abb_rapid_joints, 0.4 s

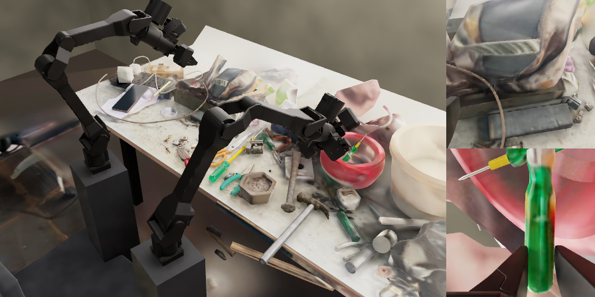R joints -5 122 90 -3 -17 113, 591 -227 129, 81 21 -55, -58 43 -69, 12. L joints 0 70 73 -43 0 0, 354 220 282, 76 0 -65, 0 -100 0, 86. Camera -316 -891 872, 48 65 -59, 81 -59 0
T_ROB_R: MoveAbsJ [-5.4,121.7,89.6,-3.2,-16.9,112.9], vmax, fine, tool0;
T_ROB_R: g_MoveTo 12.3;
T_ROB_L: MoveAbsJ [-0.2,70.0,73.2,-43.4,-0.5,-0.1], vmax, fine, tool0;
T_ROB_L: g_MoveTo 86.0;

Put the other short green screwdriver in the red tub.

T_ROB_R: MoveAbsJ [-6.4,123.2,91.1,-4.1,-19.2,113.6], vmax, fine, tool0;
T_ROB_R: g_MoveTo 23.8;
